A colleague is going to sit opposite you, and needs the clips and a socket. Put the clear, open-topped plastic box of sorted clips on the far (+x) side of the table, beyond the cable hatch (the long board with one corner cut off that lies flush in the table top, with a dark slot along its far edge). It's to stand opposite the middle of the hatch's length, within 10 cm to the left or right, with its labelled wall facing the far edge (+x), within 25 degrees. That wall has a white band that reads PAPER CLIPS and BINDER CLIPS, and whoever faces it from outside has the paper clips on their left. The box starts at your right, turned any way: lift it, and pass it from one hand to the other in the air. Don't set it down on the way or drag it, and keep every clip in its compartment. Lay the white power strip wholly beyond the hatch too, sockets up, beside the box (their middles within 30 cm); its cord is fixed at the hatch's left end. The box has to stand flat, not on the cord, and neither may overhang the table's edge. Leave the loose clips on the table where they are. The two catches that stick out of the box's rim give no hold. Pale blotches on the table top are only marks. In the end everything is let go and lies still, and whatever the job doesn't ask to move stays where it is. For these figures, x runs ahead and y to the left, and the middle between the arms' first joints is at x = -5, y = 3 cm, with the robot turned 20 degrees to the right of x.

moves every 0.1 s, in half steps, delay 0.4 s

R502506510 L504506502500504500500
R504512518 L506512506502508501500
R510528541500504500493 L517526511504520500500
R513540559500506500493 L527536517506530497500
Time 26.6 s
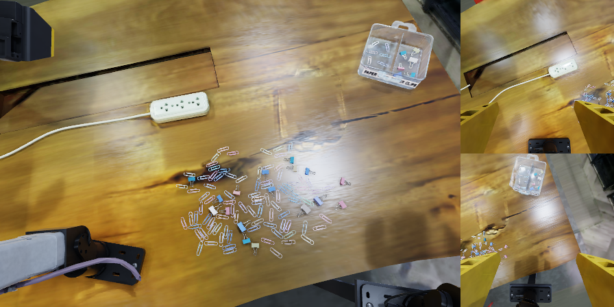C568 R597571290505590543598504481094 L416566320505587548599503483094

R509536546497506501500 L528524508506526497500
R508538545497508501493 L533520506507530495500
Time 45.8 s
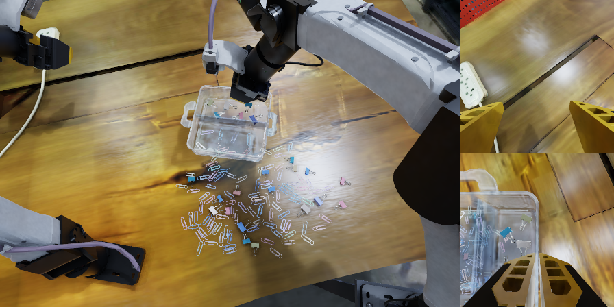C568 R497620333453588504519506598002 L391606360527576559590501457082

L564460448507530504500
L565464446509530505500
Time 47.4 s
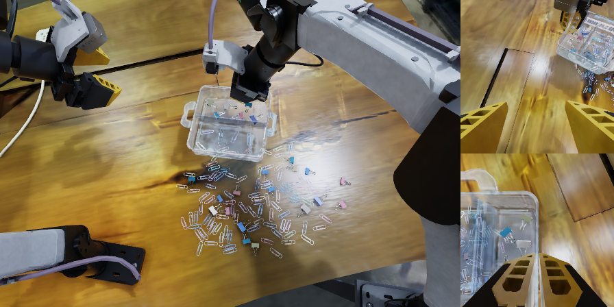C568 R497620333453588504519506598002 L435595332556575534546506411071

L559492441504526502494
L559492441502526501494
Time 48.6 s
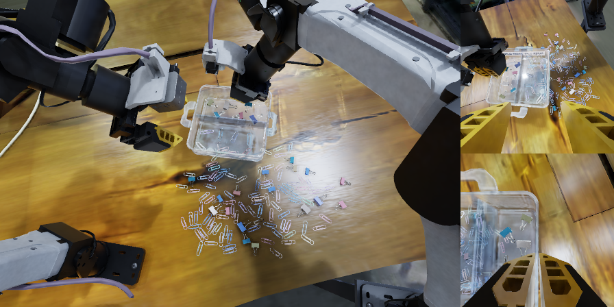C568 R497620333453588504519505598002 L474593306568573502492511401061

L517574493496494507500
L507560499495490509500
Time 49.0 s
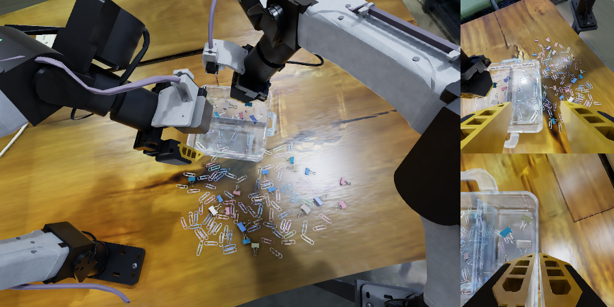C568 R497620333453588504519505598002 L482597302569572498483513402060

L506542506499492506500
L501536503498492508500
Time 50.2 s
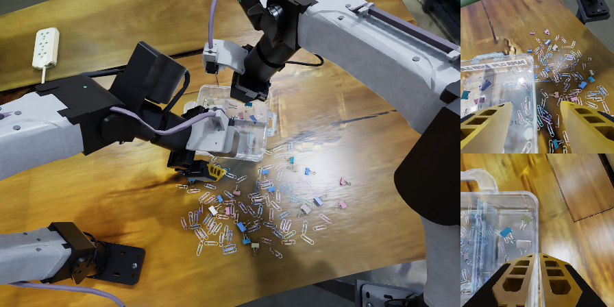C568 R497620333453588504519505598002 L490614300568573496482512402060

L492508507502492505500
L492506507502492505500
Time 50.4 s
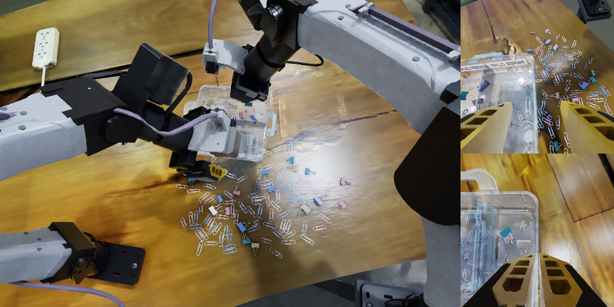C568 R497620333453588504519505598002 L490615300568573496482511402060

L492504507502492505500
L492504507502492505500
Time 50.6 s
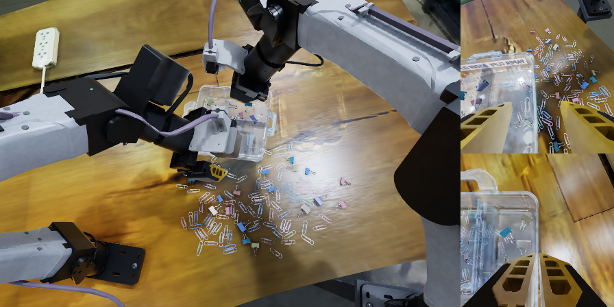C568 R497620333453588504519505598002 L490615300568573496482511402060

L492504507503492504500
L492504507503494504500
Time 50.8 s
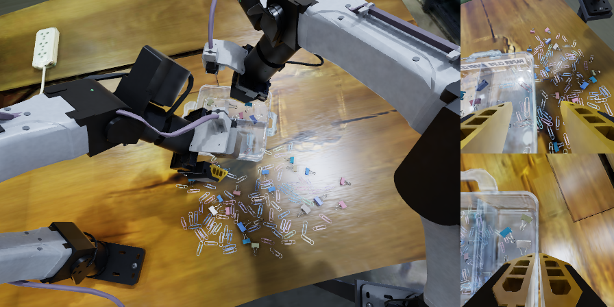C568 R497620333453588504519505598002 L490615300568573496482511402060

L492504507503494504500
L492504507503494504500
L492504507503494504500
L493504505503494504500
L492504507503494504460
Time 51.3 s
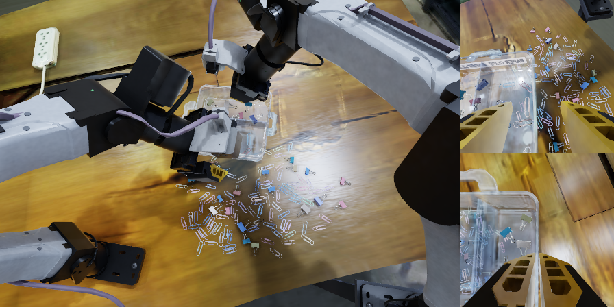C568 R497620333453588504519505598002 L490616300568573496483511402060

L492504507502494505460
L492504507503494504462
L492504507503494504480
L492504507502494505495
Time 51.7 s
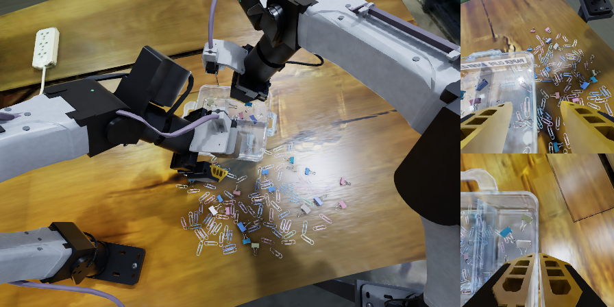C568 R497620333453588504519505598002 L490616300568573496483511402049

L492504502
L491504504
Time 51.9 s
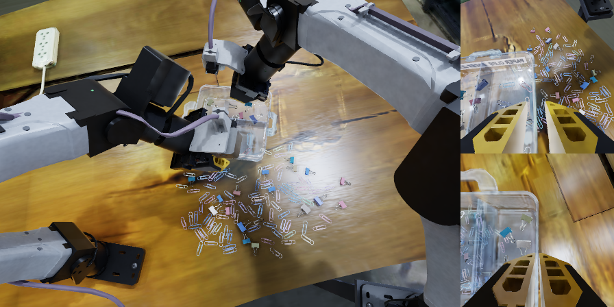C568 R497620333453588504519506598002 L490616300568573496483511402013

L491504504
R501500503500500500529 L491504504
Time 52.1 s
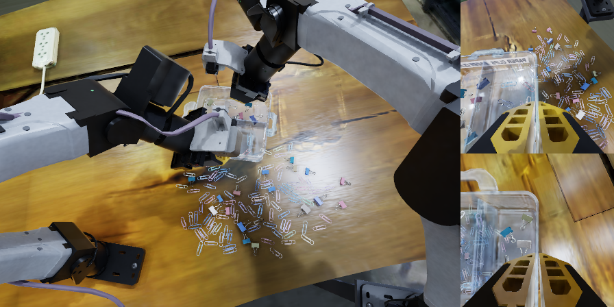C568 R497620333453588504519506598002 L490616301568573497485510402002

R501500503500500500529 L491504504
R502500501500500500518 L491502504
R503506499 L494502503
R503506499 L495500504
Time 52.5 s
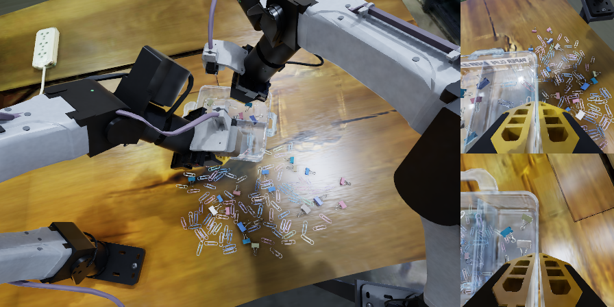C568 R497620333453588504519506598006 L490616301568573497485510402002

R503506499 L496498503
R503498499 L496498503
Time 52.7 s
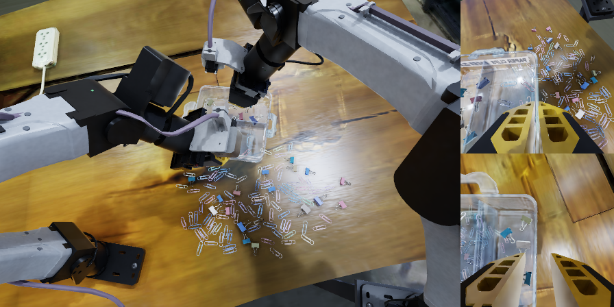C568 R497619333453588504519505598029 L490616300567574497485510402002

R503490499500500500500 L498498504
R503470499504500502506 L498498504
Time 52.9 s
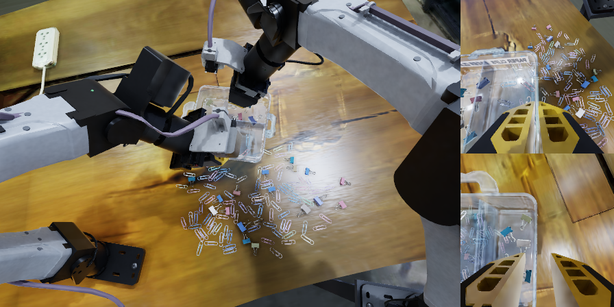C568 R497619333453588504519505598029 L489616301567574497485510402002

R504454497504500505506 L496498503
R503430499508500506509 L490498515503492499499
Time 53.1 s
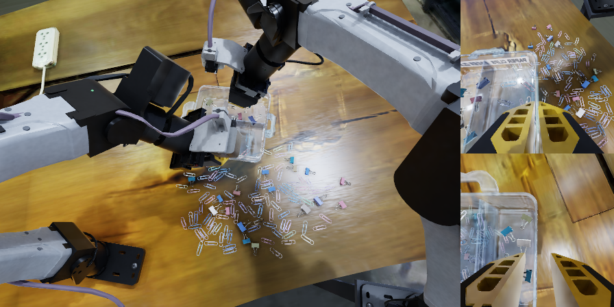C568 R497619333453588504519505598029 L489616301567575497485510402002

R502414501510500507506 L481498526503486499499
R501420503508500506506 L467498548502476501499
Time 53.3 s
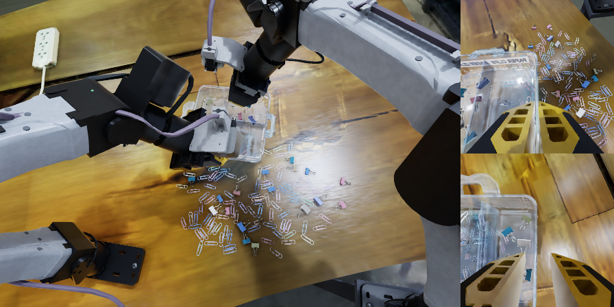C568 R497618333453588505519505598031 L489616301567575497485510402002

R501432503506500506500 L454496573503466499499
R502462501 L461494563503470499499
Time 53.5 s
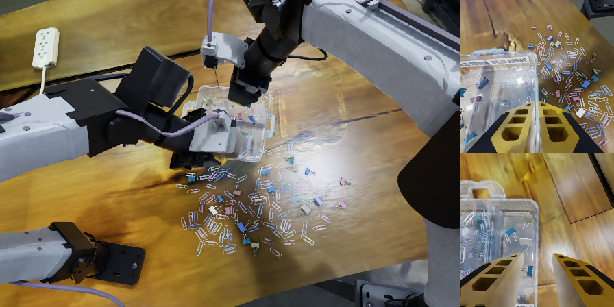C568 R497614333452587506518503598036 L489616301566575497485510402002

R502482501 L461494563503468499499
R504494500 L457496568503464499499
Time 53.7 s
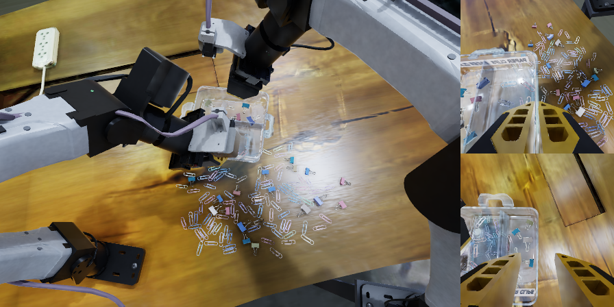C568 R496606333450586509518501598041 L488617302566575498487510401002

R504500502 L455498571503462499499
R503514504 L449500575500460500499
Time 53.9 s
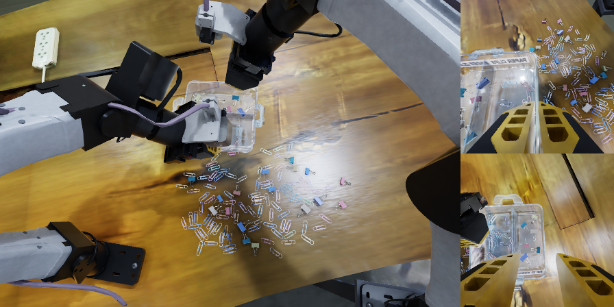C568 R496600333448585511518498598044 L484617307566575504494510401002

R503522504493502496500 L446502575497460501499
R503528504493502496500 L450502573497462501499
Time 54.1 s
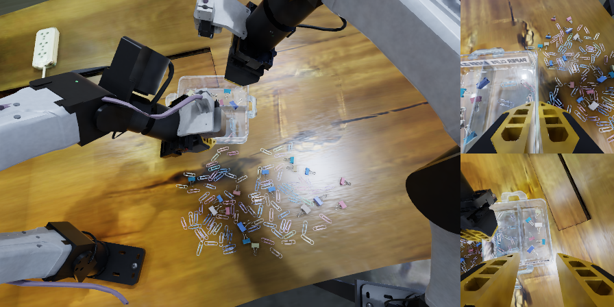C568 R496597333448584512518498598044 L481617311566575509501511401002

R502530505493502496500 L451494578502460501499
R503534504493500496500 L451486587505458498499
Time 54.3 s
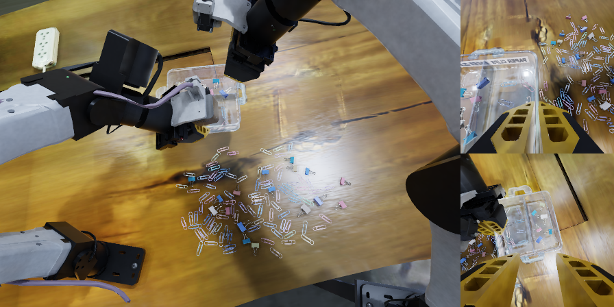C568 R496595333447584513518497598044 L479616315565574514508512401002

R503534504493500496500 L455482585505460498499
R501534503491500495500 L452478590505458498499
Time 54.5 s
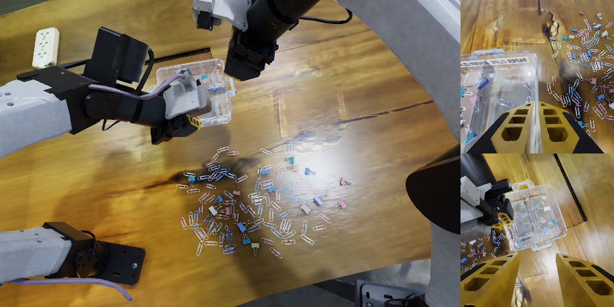C568 R496593333447584513518496598044 L473618320563575520519510402002

R503534504491502495500 L451474596507458499499
R502534505493502496500 L452470594508460498499
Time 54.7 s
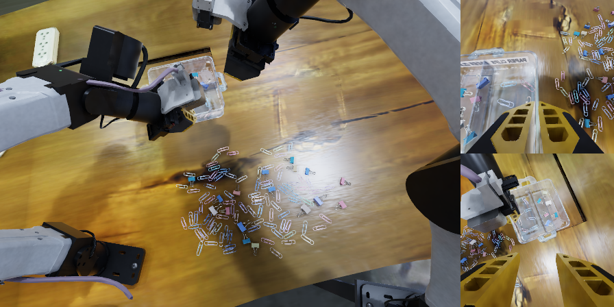C568 R496593333447584513518496598044 L469620324560576524527509404002

R502538505493500496500 L449470595508458498499
R502538505491500495500 L445472598508456498499
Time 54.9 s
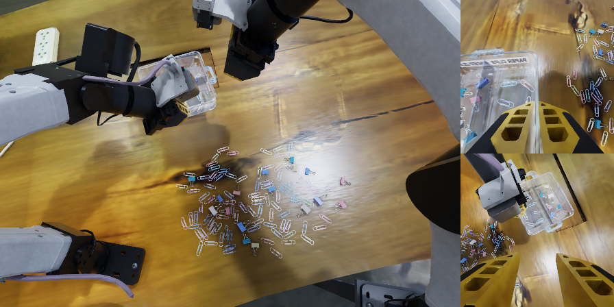C568 R496593333447584513518496598044 L465621329558576529535509407002

R503540504491500495500 L447472594509458500499
R502538505491502495500 L444472595507456499499
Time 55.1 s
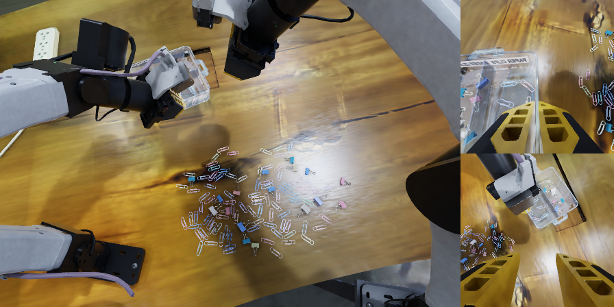C568 R496593333447584513518496598044 L462621333555577533541509409002

R502540505491502495500 L443470599509456500499
R502540505491502495500 L444470595510458498499
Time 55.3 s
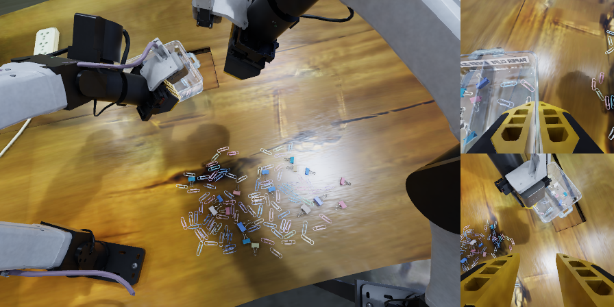C568 R496593333447584513518496598044 L458621339551577538551509414002

R502540505491500495500 L440470595509456500499
R502540505491500495500 L437472596507454499499
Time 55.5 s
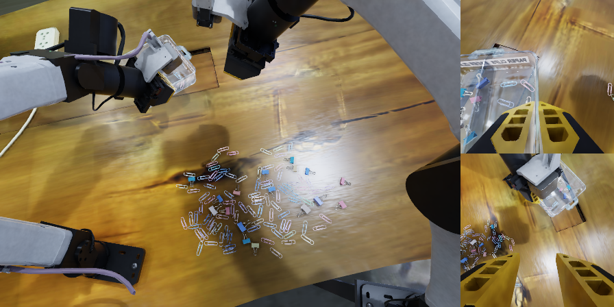C568 R496592333447584513518496598044 L454622344547577543559509419002

R502540505491500495500 L439470592509456500499
R502540505491502495500 L436470593509454500499
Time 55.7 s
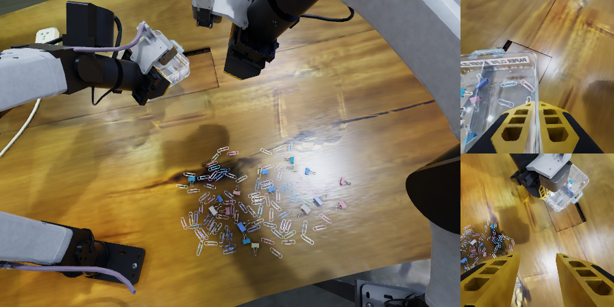C568 R496592333447584513518496598044 L450622349543577547565509425002

R502540505491502495500 L435470597511454501499
R502540505491502495500 L436468593511456501499
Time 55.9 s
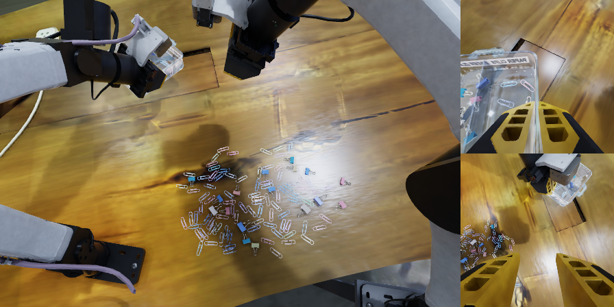C568 R496592333447584513518496598044 L448622353540577549570509429002

R502540505491500495500 L432470593511454501499
R502540505491500495500 L430468596509452500499
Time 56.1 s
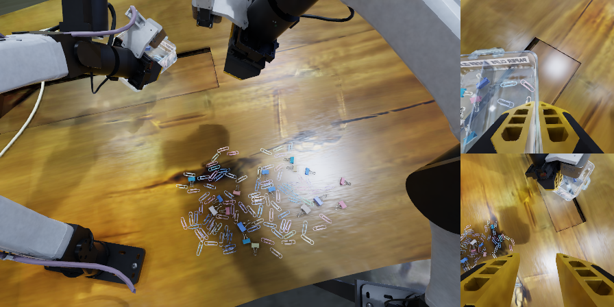C568 R496592333447584513518496598044 L444622358535578553576509436002

R501536503493500496500 L431468590509454500499
R501528503495500497500 L429470589509452500499
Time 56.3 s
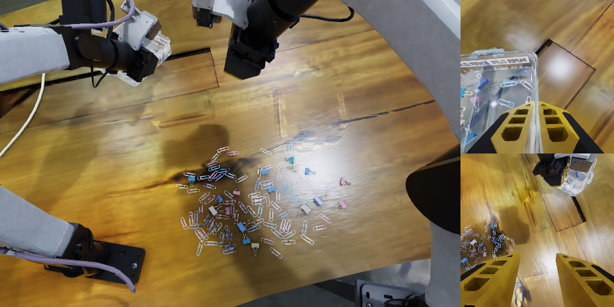C568 R496592333447584513518496598044 L439622364529578556583509445002

R503526504495502497500 L426474587508452502499
R504528502495502497500 L429474582508454502499
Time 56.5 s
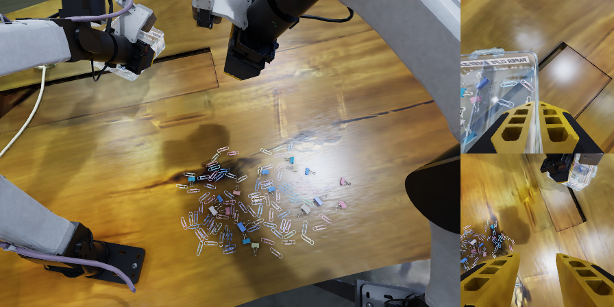C568 R496593333447584513518497598044 L436622369524578559587510452002

R504528502495500497500 L424474582508452502499
R504526500493500496500 L422472585508450502499
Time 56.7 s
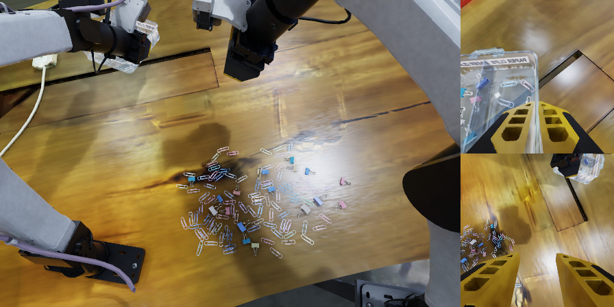C568 R496594333447584512518497598044 L433622375519577561591510460002

R504522500493500496500 L427472581510452503499
R504522500495502497500 L423472581510452503499
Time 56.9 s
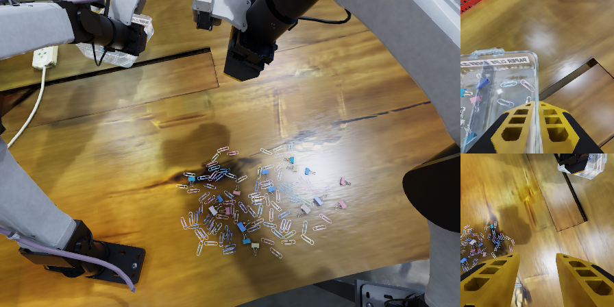C568 R496594333447584512518497598044 L429622380513577562594510468002

R500520504 L420472582508450502499
R503522504 L422472578510452503499
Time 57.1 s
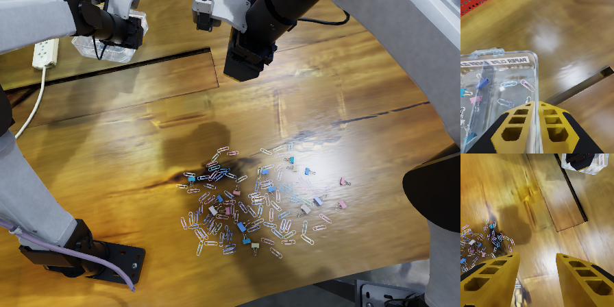C568 R496595333447584512518497598044 L426623385507578563597510477002

R504522502495502497500 L422478578512452504499
R504522502495502497500 L421486580510452503499
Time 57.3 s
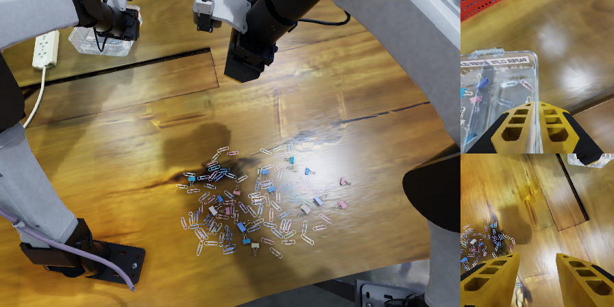C568 R496595333447584512518498598044 L422623390501578563598511485002

R504522502495502497500 L436484561510462503499
R504522502495502497500 L443500551510468503499
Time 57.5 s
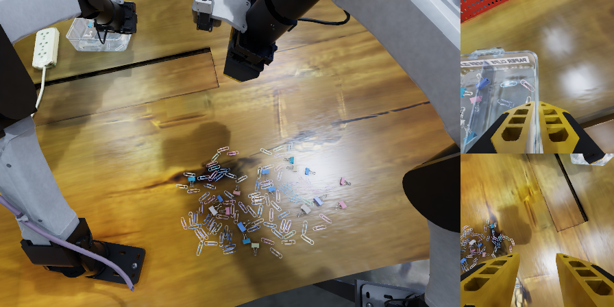C568 R496594333447584512518497598044 L420623394497578562599511492002

R504522502495502497500 L450510546509472505499
R504522502495500497500 L460520544512478504499
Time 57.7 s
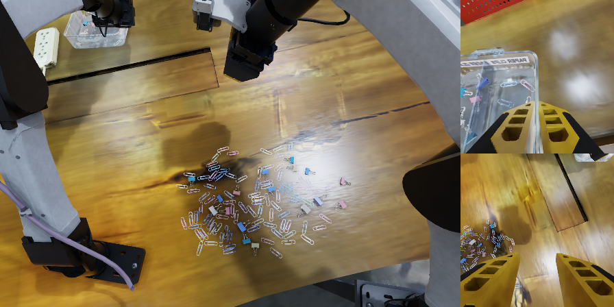C568 R496594333447584512518497598044 L415624401489578561599511503002

R502520501495500497500 L468532535509482505499
R500518500 L475524530509486505499
